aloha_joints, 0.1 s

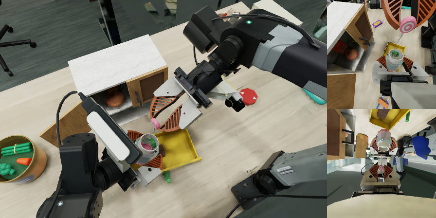R joints 15 84 77 -68 -61 99, 229 -17 259, -11 88 -47, -98 -19 -12, 25. L joints -24 64 34 -19 37 40, 223 27 127, 24 -76 -61, -97 -25 -8, 63. Camera 66 58 659, 41 -21 -89, -46 -89 0
[-0.415, 1.122, 0.595, -0.330, 0.645, 0.692, 0.58, 0.258, 1.461, 1.338, -1.189, -1.061, 1.725, 0.23]

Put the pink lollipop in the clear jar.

[-0.415, 1.122, 0.595, -0.330, 0.645, 0.692, 0.44, 0.265, 1.466, 1.308, -1.179, -1.072, 1.734, 0.10]
